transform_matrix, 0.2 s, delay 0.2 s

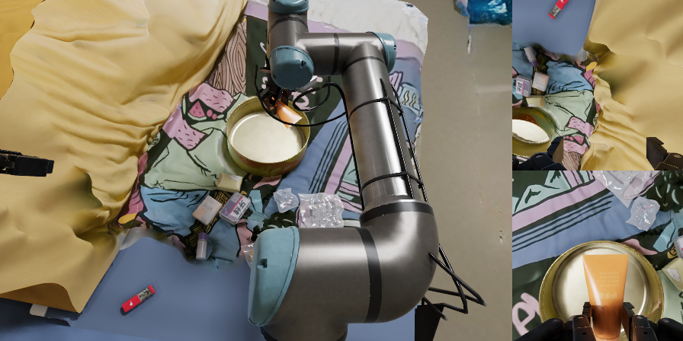R 752 -26 197, 2 2 -100, -77 64 -1, 36. L 381 360 402, 48 -2 -88, 2 100 -1, 88. Camera 140 -76 914, 49 9 -86, 18 -98 0
right matrix: -0.643 -0.765 0.022 0.752 -0.765 0.644 0.016 -0.026 -0.026 -0.007 -1.000 0.197; gripper: 0.036
left matrix: -0.877 0.023 0.479 0.381 0.016 1.000 -0.017 0.360 -0.480 -0.007 -0.877 0.402; gripper: 0.088

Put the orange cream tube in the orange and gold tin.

right matrix: -0.594 -0.804 0.026 0.754 -0.803 0.595 0.031 -0.027 -0.040 -0.002 -0.999 0.045; gripper: 0.000
